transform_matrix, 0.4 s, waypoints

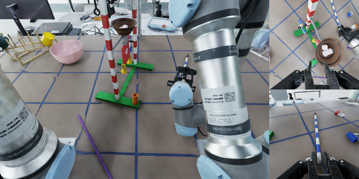R 430 -239 23, 77 -28 -58, -34 -94 0, 28. L 488 108 372, -8 -15 -98, -65 -74 17, 34. Camera -133 -7 579, 68 2 -73, 2 -100 -2
right matrix: 0.540 -0.341 0.769 0.430 -0.198 -0.940 -0.277 -0.239 0.818 -0.003 -0.575 0.023; gripper: 0.028
left matrix: 0.753 -0.653 -0.082 0.488 -0.657 -0.738 -0.154 0.108 0.041 0.170 -0.985 0.372; gripper: 0.034

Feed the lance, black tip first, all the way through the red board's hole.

right matrix: 0.541 -0.341 0.769 0.433 -0.198 -0.940 -0.278 -0.240 0.818 -0.002 -0.576 0.018; gripper: 0.000
left matrix: 0.220 -0.965 -0.146 0.497 -0.861 -0.122 -0.494 0.126 0.458 0.234 -0.857 0.272
